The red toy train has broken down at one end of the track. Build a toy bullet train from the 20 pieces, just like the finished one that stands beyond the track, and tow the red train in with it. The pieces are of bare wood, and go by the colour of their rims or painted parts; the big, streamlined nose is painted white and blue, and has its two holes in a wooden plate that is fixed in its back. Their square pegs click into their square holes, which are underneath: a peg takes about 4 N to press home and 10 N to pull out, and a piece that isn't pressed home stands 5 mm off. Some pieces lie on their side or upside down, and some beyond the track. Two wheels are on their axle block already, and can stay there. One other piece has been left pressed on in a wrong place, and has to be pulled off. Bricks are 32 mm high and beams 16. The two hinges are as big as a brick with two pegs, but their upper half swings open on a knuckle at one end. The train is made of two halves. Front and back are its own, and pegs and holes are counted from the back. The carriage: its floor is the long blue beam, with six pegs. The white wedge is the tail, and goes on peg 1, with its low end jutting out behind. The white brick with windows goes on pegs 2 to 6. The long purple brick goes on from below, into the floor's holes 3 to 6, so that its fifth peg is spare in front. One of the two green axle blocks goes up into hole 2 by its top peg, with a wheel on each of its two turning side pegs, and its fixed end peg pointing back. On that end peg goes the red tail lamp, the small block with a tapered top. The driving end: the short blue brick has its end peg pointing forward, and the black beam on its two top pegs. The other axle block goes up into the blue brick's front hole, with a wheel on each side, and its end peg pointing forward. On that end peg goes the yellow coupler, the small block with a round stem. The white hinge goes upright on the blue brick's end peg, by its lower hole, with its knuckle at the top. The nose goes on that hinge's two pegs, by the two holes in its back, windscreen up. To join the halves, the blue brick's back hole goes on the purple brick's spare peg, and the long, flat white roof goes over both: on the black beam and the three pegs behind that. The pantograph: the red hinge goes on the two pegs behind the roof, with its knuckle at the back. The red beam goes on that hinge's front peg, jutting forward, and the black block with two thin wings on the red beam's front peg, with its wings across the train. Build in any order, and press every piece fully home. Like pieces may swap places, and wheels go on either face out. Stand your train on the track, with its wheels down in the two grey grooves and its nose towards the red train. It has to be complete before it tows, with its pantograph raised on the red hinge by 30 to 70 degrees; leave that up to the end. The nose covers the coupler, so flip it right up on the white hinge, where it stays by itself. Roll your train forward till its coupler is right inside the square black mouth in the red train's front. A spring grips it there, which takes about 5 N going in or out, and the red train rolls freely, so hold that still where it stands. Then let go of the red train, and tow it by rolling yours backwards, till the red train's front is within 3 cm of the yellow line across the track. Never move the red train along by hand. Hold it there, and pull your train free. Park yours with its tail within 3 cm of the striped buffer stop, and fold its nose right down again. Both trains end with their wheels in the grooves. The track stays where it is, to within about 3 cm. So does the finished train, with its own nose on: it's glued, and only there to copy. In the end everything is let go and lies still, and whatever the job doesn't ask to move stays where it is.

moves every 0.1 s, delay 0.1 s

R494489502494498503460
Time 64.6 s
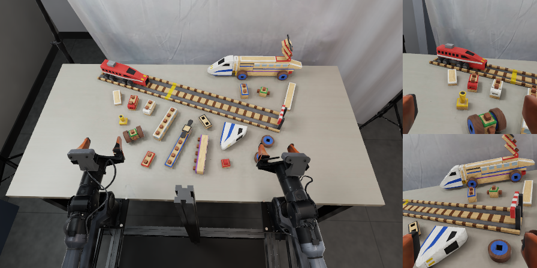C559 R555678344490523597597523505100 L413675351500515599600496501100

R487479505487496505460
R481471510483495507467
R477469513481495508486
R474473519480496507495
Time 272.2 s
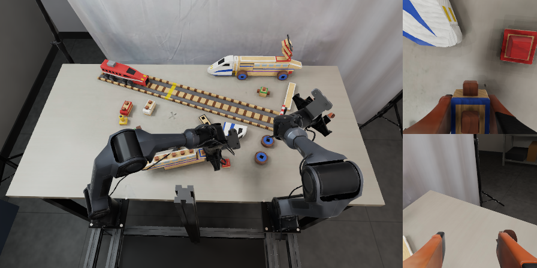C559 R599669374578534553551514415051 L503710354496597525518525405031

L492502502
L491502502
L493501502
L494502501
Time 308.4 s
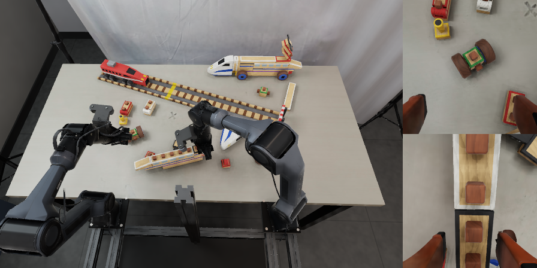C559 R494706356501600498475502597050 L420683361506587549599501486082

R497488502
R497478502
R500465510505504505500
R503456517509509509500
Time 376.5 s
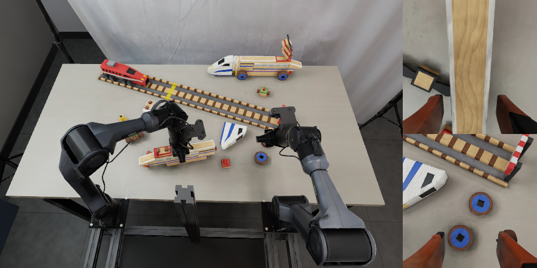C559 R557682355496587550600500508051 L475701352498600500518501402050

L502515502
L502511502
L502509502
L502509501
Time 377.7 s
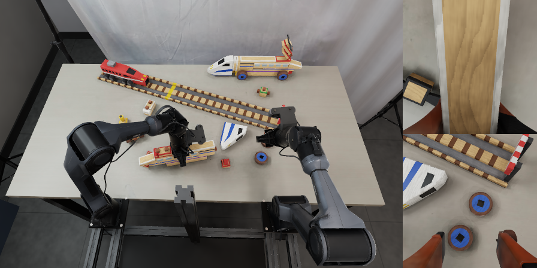C559 R557682355496587550600500508051 L475709352498600501518501402031

L501502501500499500486
L501502501500499500486
L501502501
L501502501
L501501501
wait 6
L501491501
L501482500
L505479492500492500490
L508477486500486499490
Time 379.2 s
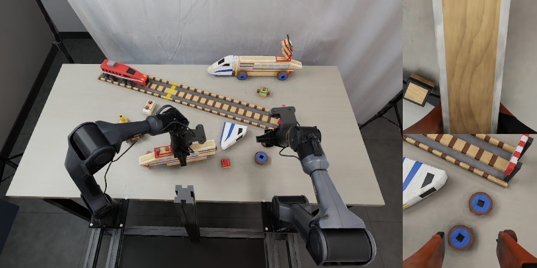C559 R557682355496587550600500508051 L476708352498600500519501402031

L511482480501481499490
L511485481502481498490
L509487485502485498490
L505492489502489498490
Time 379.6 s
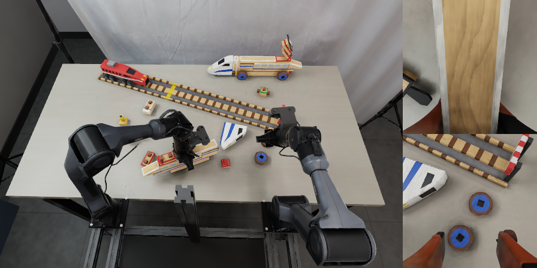C559 R557682355496587550600500508051 L479707346496600499537501407031

L504494493502493498490
L503495495502495497490
L504496497502496497490
L503498498502497497490
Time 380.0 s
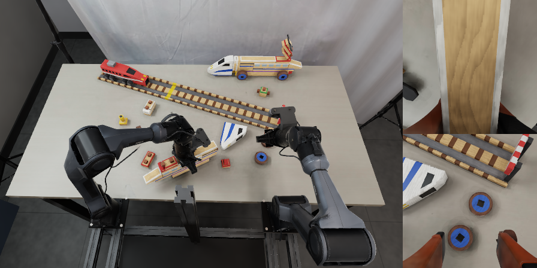C559 R557682355496587550600500508051 L479708343496600499545501411031

L502500498
L501502499
hold
hold
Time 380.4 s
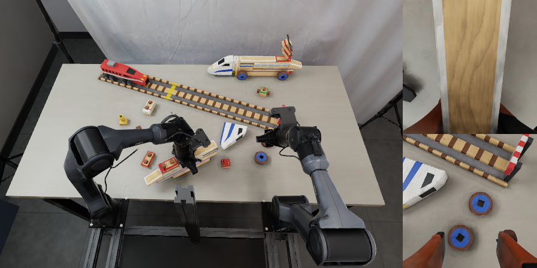C559 R557682355496587550600500508051 L480709343497600500547501412031

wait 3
L501500499501500499521
L501500499501500499521
L500500499501500499514
L499498499
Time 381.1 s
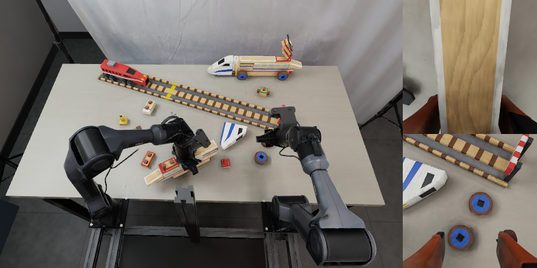C559 R557682355496587550600500508051 L480710343498600501547501412050

L499485499
L500474499
L503456506502499496500
L504444511504497494500
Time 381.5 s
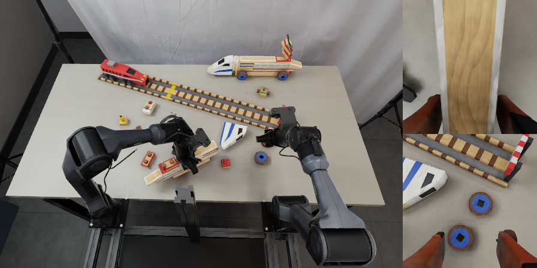C559 R557682355496587550600500508051 L480706343499600501547501412050

L504441520508493489500
L503443527511490486500
L500447531512488484500
L499450533513488484500
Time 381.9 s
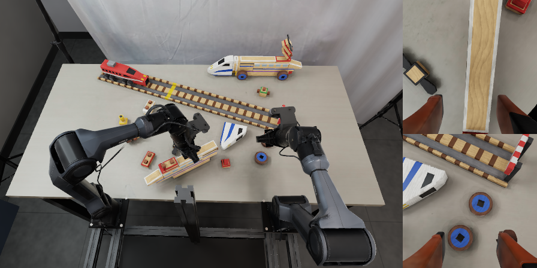C559 R557682355496587550600500508051 L483689348511599509553502415050

L494453535513487484500
L491455535514486483500
L480464533513484485500
L470473529512482486500
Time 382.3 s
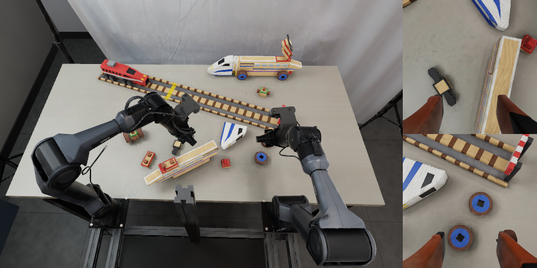C559 R557682355496587550600500508051 L481676358526593524565502424050

L475485519507487492500
L473499511504488495500
L469509506502488497500
L464515504501486497500
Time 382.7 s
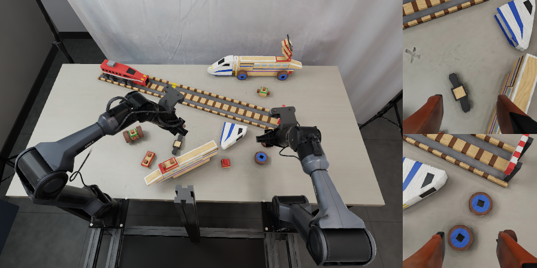C559 R557682355496587550600500508051 L473673364530589535576500435050

L464520501500487499500
L467523497499489500500
L469525494498490501500
L478516497498493501500
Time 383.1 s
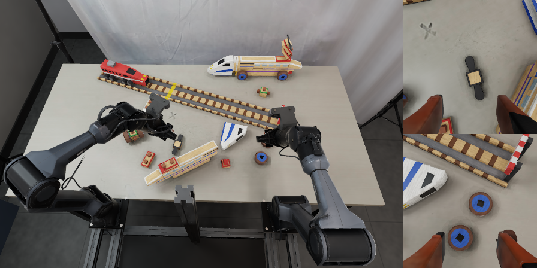C559 R557682355496587550600500508051 L462682363525590536584499445050

L479516495498494501500
L478520493497494502500
L475526489496493503500
L481518492497494502500
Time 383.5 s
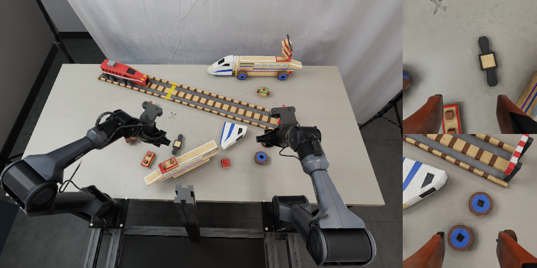C559 R557682355496587550600500508051 L454690360519592533587499451050

L481518491497494502500
L481519490496494502500
L479522488495494502500
L482519490496495502500
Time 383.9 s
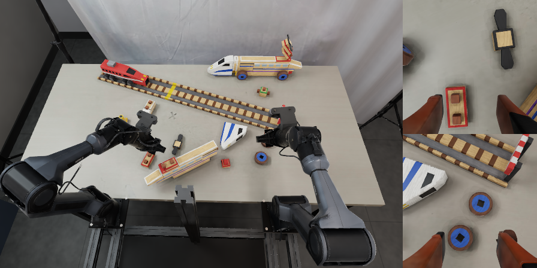C559 R557682355496587550600500508051 L448698356514595528590500457050

L487516494497496502500
L491514497498497501500
L493513498499497501500
L493512498
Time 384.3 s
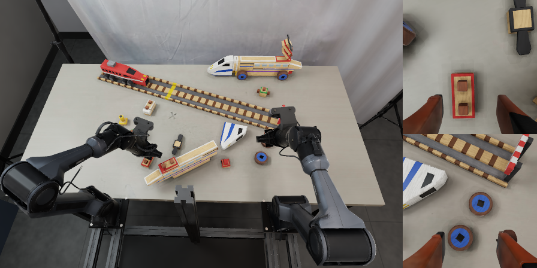C559 R557682355496587550600500508051 L444704353511596525592500460050

L494510499499498501500
L495509500
L495508500498498501500
L495508500
